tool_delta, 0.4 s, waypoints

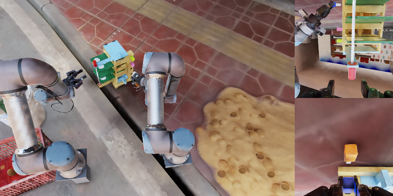R -13 1353 1011, -42 64 64, -83 0 -55, 21. L -359 1119 862, 80 -25 55, -57 0 82, 52. Camera 1546, 5 85 52, 100 -6 0

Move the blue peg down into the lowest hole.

R502502502500500500479 L500500500500500500499
